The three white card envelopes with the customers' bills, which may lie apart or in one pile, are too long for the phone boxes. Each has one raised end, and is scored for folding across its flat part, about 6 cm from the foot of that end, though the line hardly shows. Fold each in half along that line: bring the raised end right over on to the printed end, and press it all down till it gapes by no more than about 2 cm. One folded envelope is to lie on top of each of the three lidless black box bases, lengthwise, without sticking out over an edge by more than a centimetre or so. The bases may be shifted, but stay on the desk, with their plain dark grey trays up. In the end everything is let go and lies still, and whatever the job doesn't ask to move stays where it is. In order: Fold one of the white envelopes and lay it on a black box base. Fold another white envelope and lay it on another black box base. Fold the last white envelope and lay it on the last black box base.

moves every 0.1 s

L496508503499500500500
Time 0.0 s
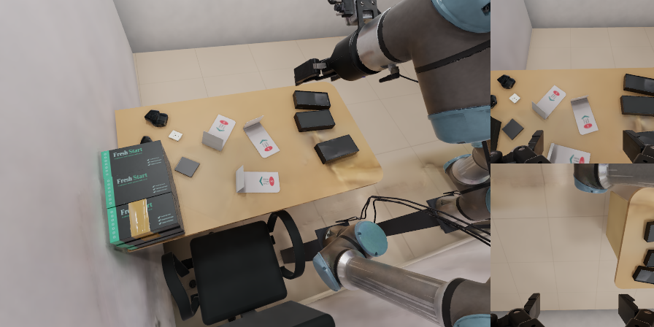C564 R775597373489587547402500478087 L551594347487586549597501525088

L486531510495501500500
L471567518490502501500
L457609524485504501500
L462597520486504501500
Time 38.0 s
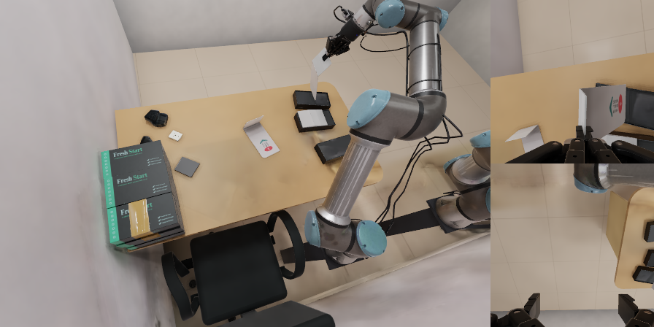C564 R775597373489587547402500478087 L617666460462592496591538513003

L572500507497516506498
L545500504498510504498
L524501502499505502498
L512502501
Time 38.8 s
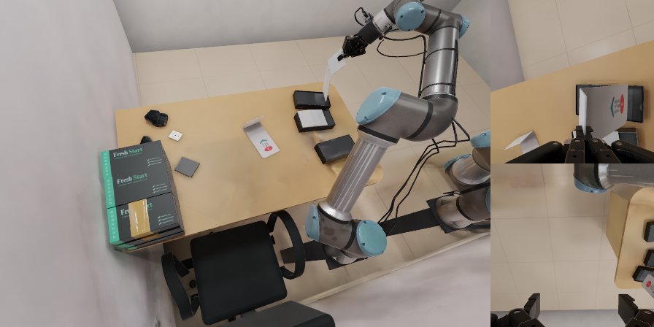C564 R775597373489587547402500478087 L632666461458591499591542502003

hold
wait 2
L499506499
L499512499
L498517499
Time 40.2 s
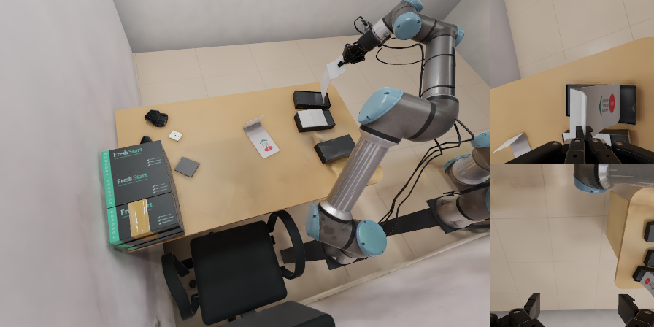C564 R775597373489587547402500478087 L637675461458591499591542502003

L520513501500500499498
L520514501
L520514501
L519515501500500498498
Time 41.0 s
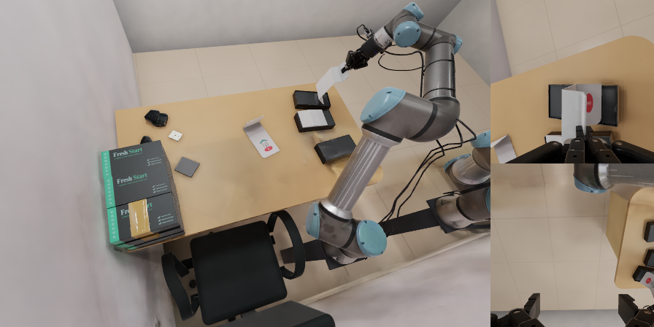C564 R775597373489587547402500478087 L645683461461592499592539502003

L511517501500500496498
L509518501500500496498
L508521501500500495498
L507523500501500495498
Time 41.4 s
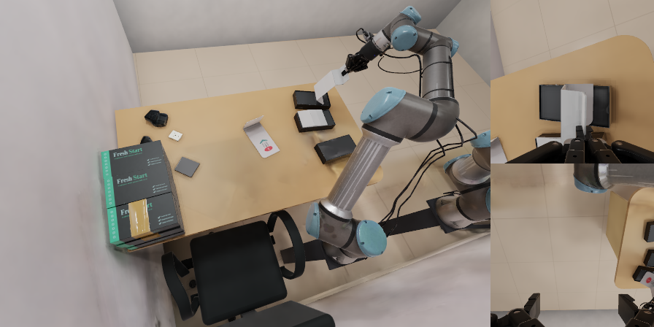C564 R775597373489587547402500478087 L648687461464593499593536502003

L506522500501500495498
L502521500501500495498
L499519500501500494498
L497519500501500494498
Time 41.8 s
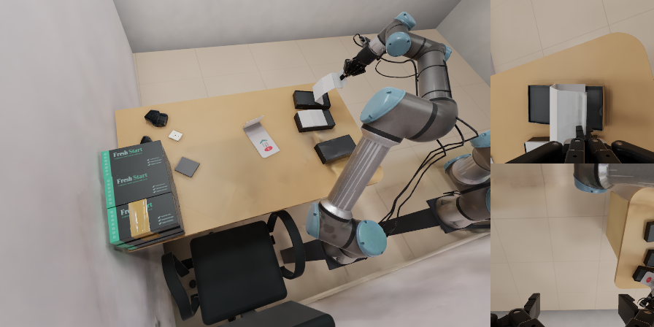C564 R775597373489587547402500478087 L649693461468595499595532502003

L496520500501500494498
L495521500501500493498
L496516500501500495498
L494515500501500495498
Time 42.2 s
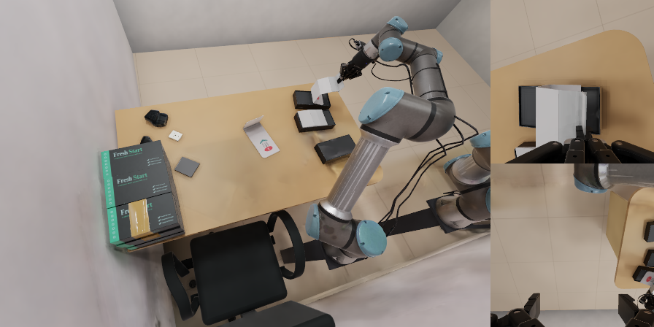C564 R775597373489587547402500478087 L648699461472596499596528502003

L492514500501499495498
L489515500501499495498
L488516500501499494498
L487517500501500494498
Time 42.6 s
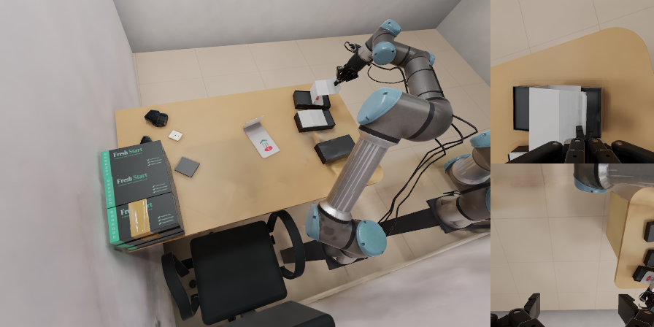C564 R775597373489587547402500478087 L646703461476597499597524502003

L488516500501500494498
L486515500501500494498
L484513500501500495498
L482512499501500495498
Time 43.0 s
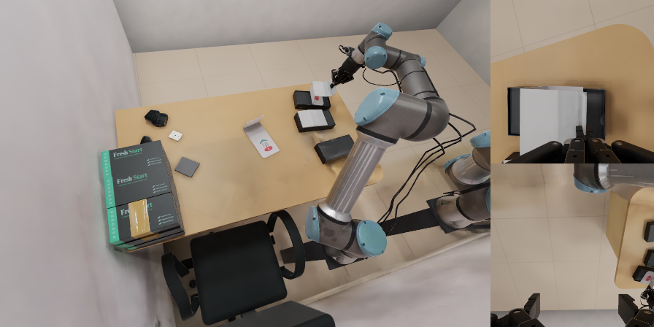C564 R775597373489587547402500478087 L643708461481598499598519502003

L481512499500500495498
L480512499500500494498
L480512499500500494498
L483510500501500495498
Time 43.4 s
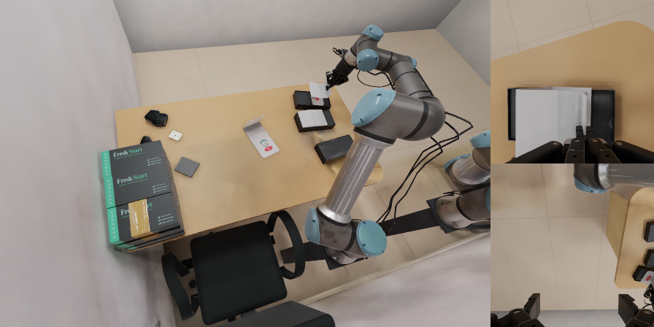C564 R775597373489587547402500478087 L638711461485599499599515502003

L484511500501500495498
L484511500501500495498
L484512500501500494498
L484512500501500494498
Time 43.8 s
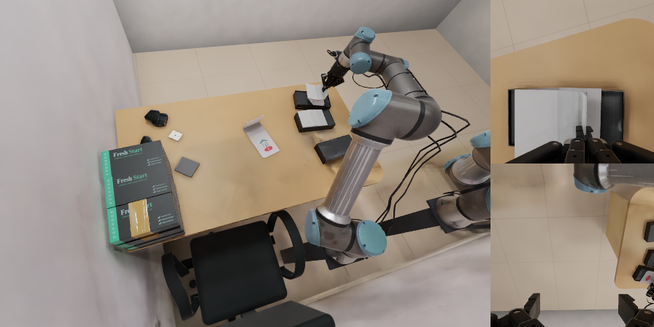C564 R775597373489587547402500478087 L635714461490599499599510502003

L485512500501499494498
L487511500501499495498
L490512500500499495498
L493512500500500495498
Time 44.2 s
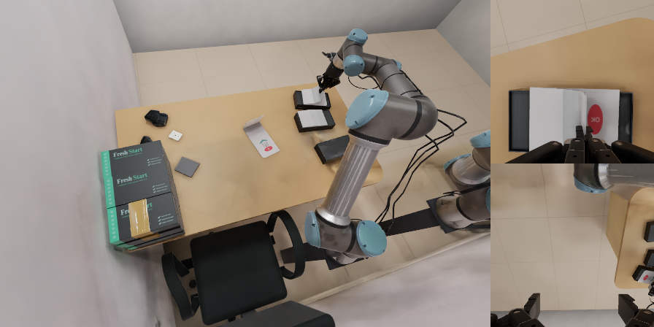C564 R775597373489587547402500478087 L632717461494600500600506502003

L496512500500500495498
L497512500500500495498
L498511500500500496498
L498510500500500496498
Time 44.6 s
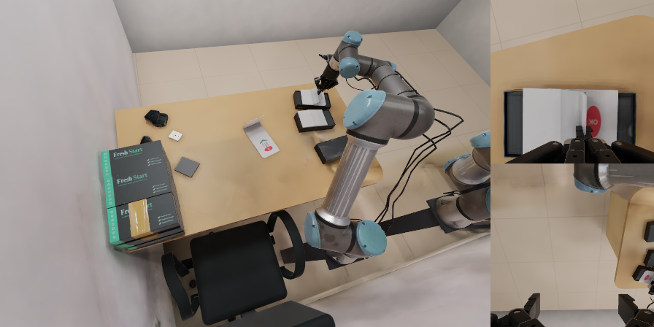C564 R775597373489587547402500478087 L631720461498600499600502502003

L500508500
L502506500
L504505500
L505504500
